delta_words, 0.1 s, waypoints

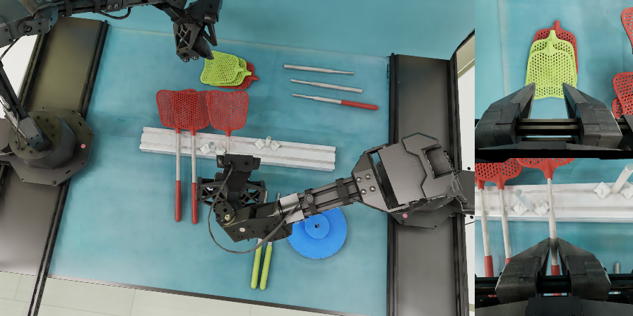R -11 835 210, -8 72 69, 99 13 -2, 8. L -55 807 538, 55 83 -11, -17 -2 -98, 35. Camera 897, 1 96 29, 100 -1 0

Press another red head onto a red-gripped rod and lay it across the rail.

R right 6 down 17 away 5 tipaway 1 tipright 1 close 8 L right 1 away 1 tipaway 0 open 1
